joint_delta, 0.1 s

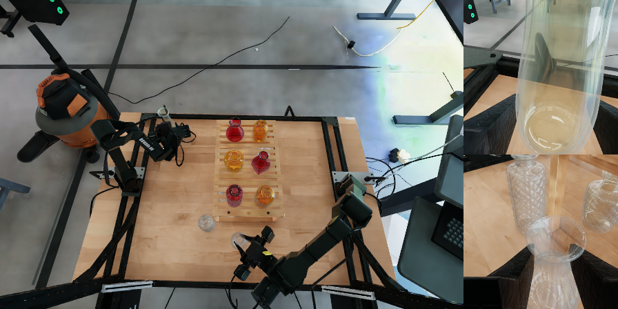R joints 44 131 100 -42 63 72, -216 -6 106, 55 72 -42, 80 -60 0, 28. L joints 42 103 19 45 -57 -35, 297 334 43, 91 23 -35, 24 -97 0, 53. Camera -255 21 927, 42 1 -91, 2 -100 0

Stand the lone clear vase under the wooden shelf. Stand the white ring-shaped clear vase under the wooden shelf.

R511450449517497484483 L496438457538553567485
